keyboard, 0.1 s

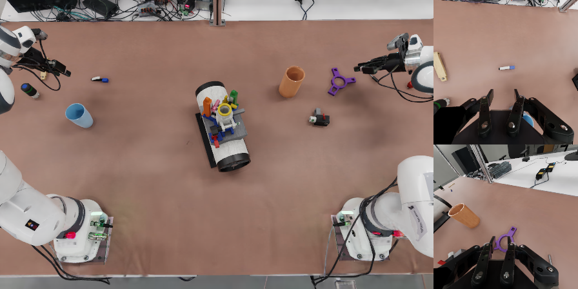R 605 916 695, -59 71 38, 71 24 66, 31. L -629 876 638, 31 93 18, 94 -27 -22, 52. Camera 1038, 0 94 35, 100 0 0

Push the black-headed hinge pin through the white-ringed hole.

R> d12 f3 i1 e1 l1 x1 L> a12 f3 w5 q1 j1 x5
